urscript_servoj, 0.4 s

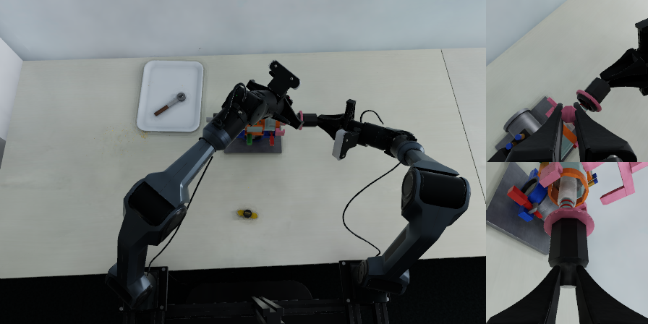R joints -10 113 -57 -87 -63 -18, 419 -203 139, 53 78 -34, 56 -2 83, 14. L joints -43 118 -112 -5 45 8, 426 -89 241, 48 -52 -70, -73 -69 1, 14. Camera -5 42 993, 34 -2 -94, -3 -100 1
servoj([-0.1731, 1.9680, -0.9904, -1.5132, -1.0952, -0.3110]) # right
rq_move(220) # right
servoj([-0.7475, 2.0543, -1.9593, -0.0863, 0.7817, 0.1348]) # left
rq_move(220) # left

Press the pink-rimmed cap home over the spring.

servoj([-0.1390, 1.9697, -0.9769, -1.4690, -1.0797, -0.3373]) # right
rq_move(255) # right
rq_move(255) # left
